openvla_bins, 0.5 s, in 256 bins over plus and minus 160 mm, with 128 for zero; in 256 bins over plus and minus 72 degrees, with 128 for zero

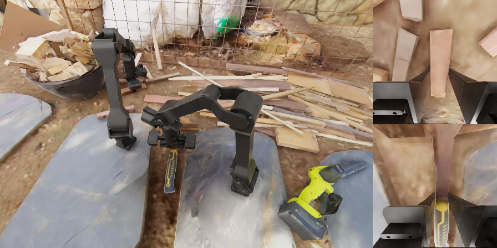R -54 99 747, 3 53 85, 99 8 -8, 21. L -300 -202 987, -8 65 76, 41 71 -57, 35. Camera 690, 2 -60 -80

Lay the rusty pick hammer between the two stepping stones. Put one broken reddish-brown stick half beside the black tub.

128 130 131 129 128 128 117 128 128 129 128 128 128 111
